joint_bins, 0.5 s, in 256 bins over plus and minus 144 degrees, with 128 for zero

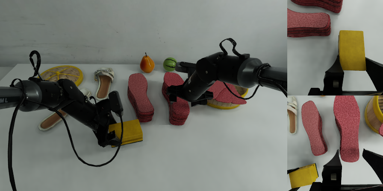R joints 23 111 -84 -6 43 31, 434 -122 99, 40 11 -91, -3 -99 -13, 70. L joints -16 103 -61 -40 43 86, 330 103 57, 11 -48 -87, -97 -26 2, 61. Camera 9 24 512, 74 -2 -67, -1 -100 1

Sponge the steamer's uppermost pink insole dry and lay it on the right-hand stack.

127 129 123 121 134 137 182 128 128 128 128 128 128 125
